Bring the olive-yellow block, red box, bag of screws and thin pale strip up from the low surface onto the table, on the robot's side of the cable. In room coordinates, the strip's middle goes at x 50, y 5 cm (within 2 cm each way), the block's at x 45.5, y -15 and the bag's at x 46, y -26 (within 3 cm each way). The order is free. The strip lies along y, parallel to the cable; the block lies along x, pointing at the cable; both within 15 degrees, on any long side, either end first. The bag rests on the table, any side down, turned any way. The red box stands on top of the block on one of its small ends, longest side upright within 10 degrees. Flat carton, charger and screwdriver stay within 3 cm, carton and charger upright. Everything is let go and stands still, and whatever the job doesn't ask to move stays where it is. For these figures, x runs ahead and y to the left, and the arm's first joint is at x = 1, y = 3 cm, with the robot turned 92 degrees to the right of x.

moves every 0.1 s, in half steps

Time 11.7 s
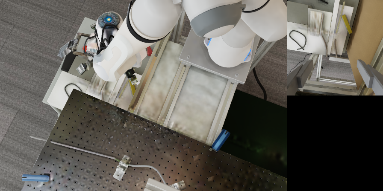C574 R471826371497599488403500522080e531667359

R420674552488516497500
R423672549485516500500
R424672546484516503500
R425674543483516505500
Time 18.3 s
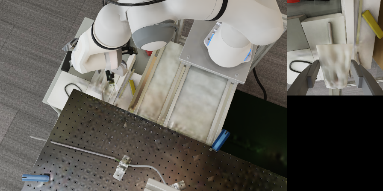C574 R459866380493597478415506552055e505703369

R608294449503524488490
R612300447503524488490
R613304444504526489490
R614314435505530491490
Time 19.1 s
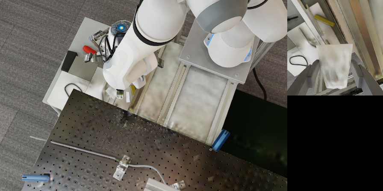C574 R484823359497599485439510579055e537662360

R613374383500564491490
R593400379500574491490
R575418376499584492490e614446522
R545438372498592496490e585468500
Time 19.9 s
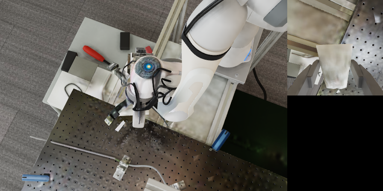C574 R495807327491599492508509599055e561653354

R397510368522596532490e580594313
R392536386525582533490e576620299
R394556402528568529490e570640300
R416568432524544525490
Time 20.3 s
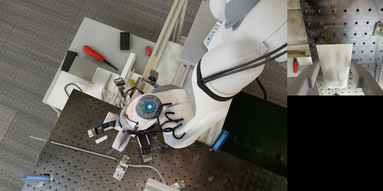C574 R484811311480598506545504589055e568664334

R440574467518522516490
R463560496510510509490
R480542504503508503490
R489520496496506500490
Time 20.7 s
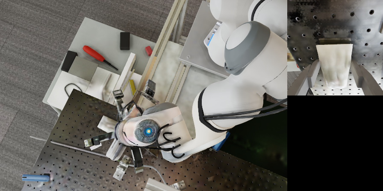C574 R479822310475595517549498587055e569678320

R495508489493504499490
R498496486491504500490
R498492486492502501490
R499490487494502501490
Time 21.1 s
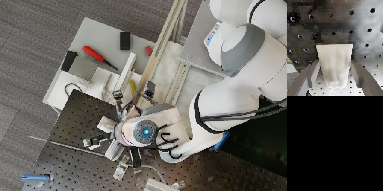C574 R478824310475596516550498587055e568679319

R502490488494502501490
R500490489494502501490
R500490491494502501490
R500490491
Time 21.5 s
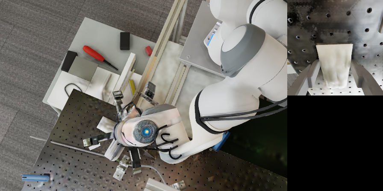C574 R478824309475596515551500586055e568679319

R502490495
R505492496
R506492498
R506494498
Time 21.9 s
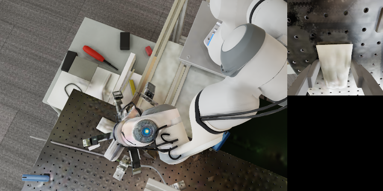C574 R478823308474596514551501586055e568679319

R506494499
R505496502
R506498504
R505500507
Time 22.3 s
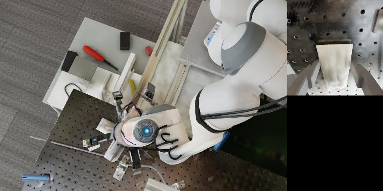C574 R478822308475596513551501586055e568678320

R505502507
R502502504
hold
hold
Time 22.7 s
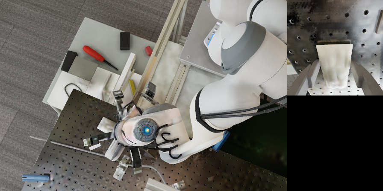C574 R478823308475596514551501586055e568678320

hold
R497500499500500500521
R499500498500500500521
R499500498500500500518
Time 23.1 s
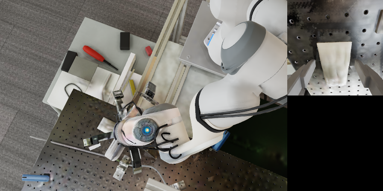C574 R478823308475596514551501586073e568678320

hold
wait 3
R500480500
R501460502
R510440513498490496500
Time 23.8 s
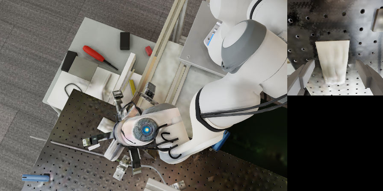C574 R478821308475596513551502586075e568676322

R524424529498482494500
R555434561494460485500
R580448589489444481500
R592466612488428477500
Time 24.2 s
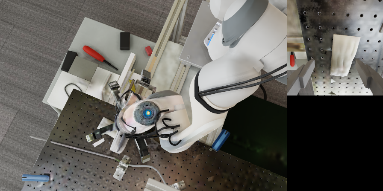C574 R483814315479597506532501595075e565666332

R595478622486422473500
R580482624488418477500
R562486623491416480500
R540498627494416485460
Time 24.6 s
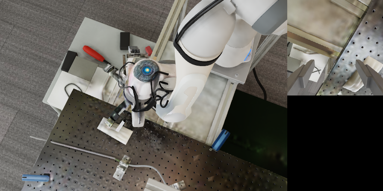C574 R493812334491599494489505599068e554655355

R525512629497416488460
R504536634493420490463
R485556637488422488482
R462580632480434485493
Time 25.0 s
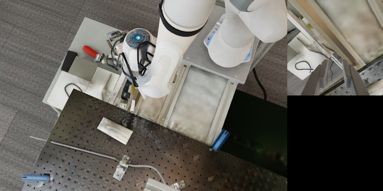C574 R492814355498599489450508586025e546654368

R443602629476442480500e358574564
R423628623470454476500
R410648613468464472500
R407662602469474470500
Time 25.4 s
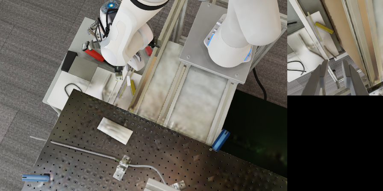C574 R482825375510596475431525568025e530663380

R408672594471476469500
R416682589474478470500
R425688587475478472500
R455690576482478479500
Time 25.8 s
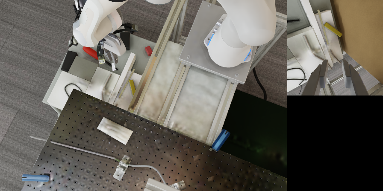C574 R470842388522590463429541557025e512682390

R482688569490478487500
R539682549503474503500
R583674531511470515500
R618658510518470527500
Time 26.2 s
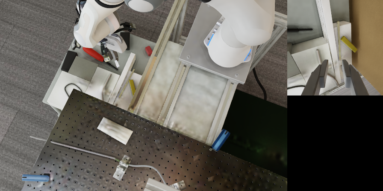C574 R469869399523591466419537546025e503706398

R636640491519474533500
R626616484515480529500
R607600484511486519500
R574582490504494509500
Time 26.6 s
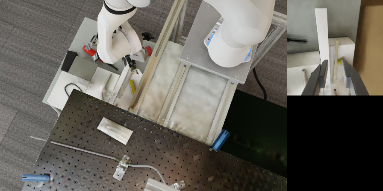C574 R483884398511596476410520538025e503715405

R548574495502498504500
R532554493
R522540490
R520530485
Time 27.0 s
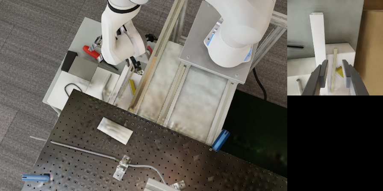C574 R486890399508597477409517537025e504721411

R521526484
R526526484
R529526485
R526526489
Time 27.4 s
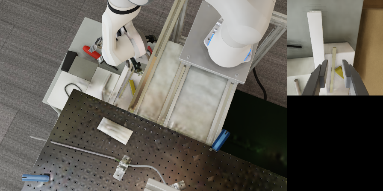C574 R487891398509597477409517537025e504722410

R518520492
R507512497
hold
R494496501
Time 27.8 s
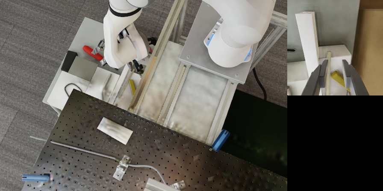C574 R490894397510597477409518538025e504725410

R494494501
R497494499
R502494499
R502494499
R502494499
R502494499
R502494499
R503494501
R503494501
R504494500
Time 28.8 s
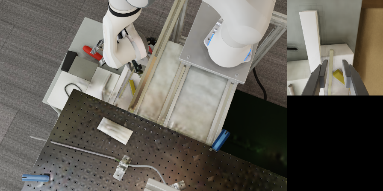C574 R488894397509597477409518538025e504725410

R505496502
R507496501
R505498502
R504498500
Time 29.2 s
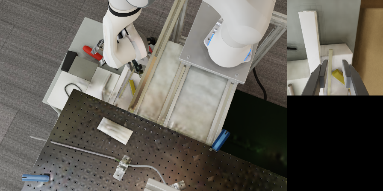C574 R489893397510597477409518538025e504724410

hold
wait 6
R500516500
R500528500
R500536500
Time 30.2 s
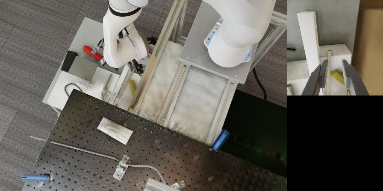C574 R490893397510597477409519538025e504724410

R492538501502500506500
R485540505504500509500
R485538505504500509500
R487536499501500508500
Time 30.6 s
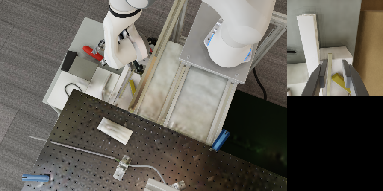C574 R490895398509597478409517538025e504726410

R488538497501500506500
R486540497499502507500
R487542499501502506500
R487540499501500506500
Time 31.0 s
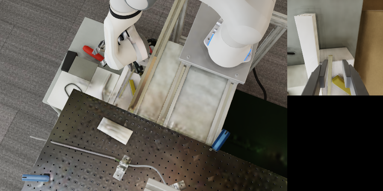C574 R490897398509597478409517538025e504728410

R487536499501500506500
R487530499501500506500
R487526499501500506500
R489524500501500506500
